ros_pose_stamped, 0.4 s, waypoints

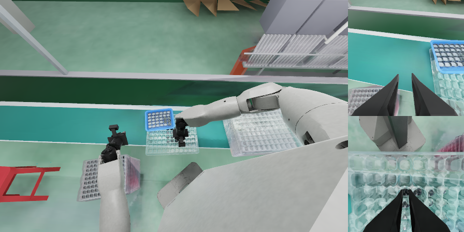R 345 -168 29, -28 20 -94, 58 81 0, 13. L 592 118 143, 65 -39 -65, -52 -86 0, 28. Base. Head -38 63. Camera 185 10 900, 35 -27 -90, -62 -78 -1
right_pose: {position: {x: 0.3451, y: -0.1677, z: 0.0290}, orientation: {x: -0.300, y: -0.938, z: -0.052, w: 0.165}}
right_gripper: {position: 0.0134}
left_pose: {position: {x: 0.5923, y: 0.1178, z: 0.1434}, orientation: {x: 0.874, y: -0.243, z: 0.405, w: 0.113}}
left_gripper: {position: 0.0285}
base: {forward: 0.0000, left: 0.0000, turn_left: 0.000}
head: {pan: -0.660, tilt: 1.102}

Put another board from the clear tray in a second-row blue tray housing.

right_pose: {position: {x: 0.3443, y: -0.1700, z: 0.0325}, orientation: {x: -0.299, y: -0.938, z: -0.051, w: 0.167}}
right_gripper: {position: 0.0000}
left_pose: {position: {x: 0.5923, y: 0.1180, z: 0.1433}, orientation: {x: 0.874, y: -0.243, z: 0.405, w: 0.112}}
left_gripper: {position: 0.0301}
base: {forward: -0.0001, left: 0.0000, turn_left: 0.000}
head: {pan: -0.660, tilt: 1.103}
